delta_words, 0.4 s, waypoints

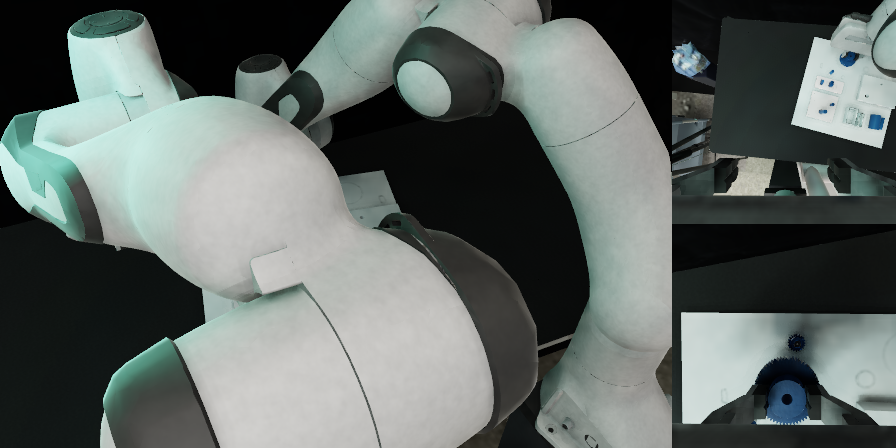R -121 904 940, -1 100 -2, 97 2 23, 31. L -220 630 598, -2 100 1, 89 1 46, 78. Camera 961, 0 72 69, 100 0 0

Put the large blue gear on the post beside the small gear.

R left 1 down 3 away 3 tipaway 1 cw 1 tipright 1 close 31
